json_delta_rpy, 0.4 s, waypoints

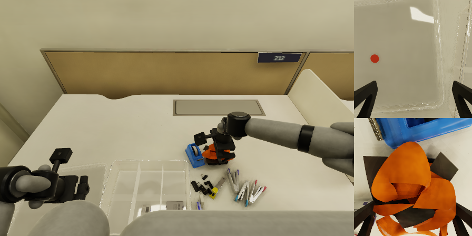R 479 -112 50, 0 0 -100, 100 7 0, 88. L 287 383 118, 35 4 -94, 7 -100 -1, 89. Base. Camera 65 60 653, 71 0 -70, 0 -100 0

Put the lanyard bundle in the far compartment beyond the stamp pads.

{"right": {"position": {"x": 1.2, "y": 1.4, "z": 0.6}, "rotation": {"roll": 0.1, "pitch": -0.4, "yaw": 0.3}, "grip": 0.86}, "left": {"position": {"x": 0.1, "y": 0.1, "z": 0.0}, "rotation": {"roll": 0.1, "pitch": 0.0, "yaw": 0.0}}}
